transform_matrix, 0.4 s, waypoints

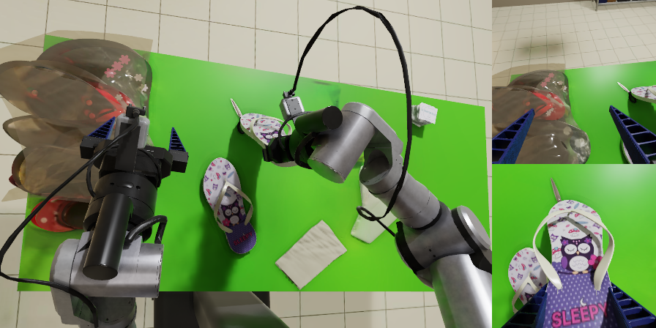R 422 -83 150, 18 4 -98, 21 -98 -1, 71. L 441 228 274, 81 -12 -57, -15 -99 -1, 103. Camera 298 196 883, 12 -25 -96, -3 -97 25
right matrix: 0.962 0.208 0.176 0.422 0.204 -0.978 0.045 -0.083 0.181 -0.007 -0.983 0.150; gripper: 0.071
left matrix: 0.566 -0.150 0.811 0.441 -0.096 -0.989 -0.115 0.228 0.819 -0.013 -0.574 0.274; gripper: 0.103

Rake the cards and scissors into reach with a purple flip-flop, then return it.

right matrix: 0.945 0.149 0.290 0.423 0.141 -0.989 0.050 -0.123 0.294 -0.007 -0.956 0.178; gripper: 0.030
